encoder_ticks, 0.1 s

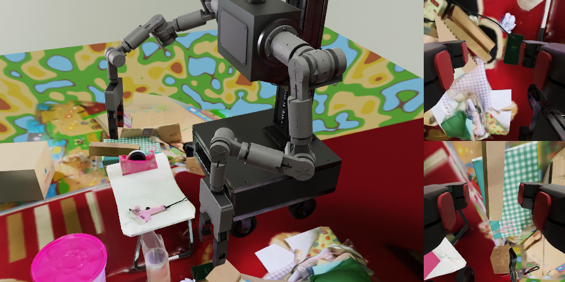R joints 157 -60 -9 40 90 -58 -142, 592 -556 273, 6 -4 -100, -43 -90 1, 106. L joints -86 -80 121 -112 -5 100 -35, 409 395 270, 6 -1 -100, -1 -100 0, 106. Torso joints 246. Base. Camera 767 1310 1435, -30 -77 -56, -93 37 0
3829,1369,1941,2507,3069,1393,427,106,1073,1141,3419,778,1993,3181,1652,106,246,0,0,2048

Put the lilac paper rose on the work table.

3829,1368,1941,2507,3069,1393,427,106,1073,1141,3419,778,1993,3182,1652,106,246,4,-1,2046
